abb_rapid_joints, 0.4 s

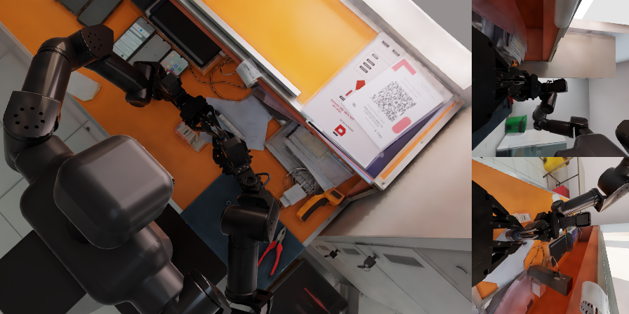R joints 3 -27 31 -131 -2 46 43, 332 34 140, 22 83 -51, 96 -26 -1, 25. L joints -56 43 -127 -80 73 -70 -36, 332 46 178, 4 -97 22, -100 -4 -1, 7. Camera 173 -193 1317, 13 13 -98, 72 -69 0
T_ROB_R: MoveAbsJ [3.3,-27.2,31.4,-130.9,-1.8,45.6,43.1], vmax, fine, tool0;
T_ROB_R: g_MoveTo 24.8;
T_ROB_L: MoveAbsJ [-56.0,43.3,-126.8,-80.2,73.1,-69.9,-36.2], vmax, fine, tool0;
T_ROB_L: g_MoveTo 6.8;

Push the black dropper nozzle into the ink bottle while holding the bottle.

T_ROB_R: MoveAbsJ [3.3,-27.1,31.2,-131.2,-2.0,45.1,43.2], vmax, fine, tool0;
T_ROB_R: g_MoveTo 0.0;
T_ROB_L: MoveAbsJ [-54.9,44.0,-125.1,-80.2,72.4,-68.4,-36.6], vmax, fine, tool0;
T_ROB_L: g_MoveTo 0.0;
